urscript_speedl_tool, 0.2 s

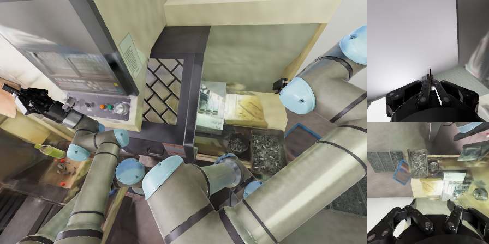R 371 459 420, 11 88 45, -97 0 25, 88. L -612 274 364, -48 -88 7, -16 16 97, 4. Camera 997, -9 82 56, 99 11 0

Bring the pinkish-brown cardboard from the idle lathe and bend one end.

speedl(in_tool([0.000, 0.000, 0.000, 0.00, 0.00, 0.00]), a=5) # right
rq_move(0) # right
speedl(in_tool([0.019, -0.034, 0.006, 0.05, -0.04, -0.19]), a=5) # left
rq_move(255) # left
